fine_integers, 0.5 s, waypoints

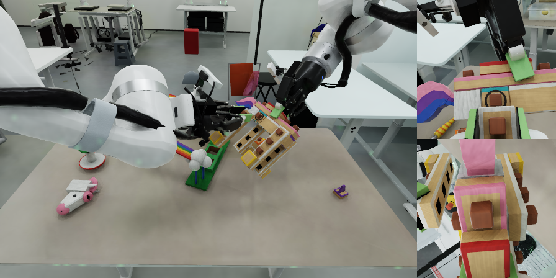R 434 -197 267, -51 58 -64, 27 -60 -75, 32. L 430 -101 277, 38 -91 -16, -93 -38 -3, 31. Camera -69 1 584, 79 -2 -61, -1 -100 2
43367,-19732,26729,-22305,-6047,4741,3181,42969,-10121,27719,16233,-11215,14088,3138

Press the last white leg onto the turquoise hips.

43468,-19732,26627,-22284,-6029,4724,81,43952,-12528,28519,16252,-11219,14095,1
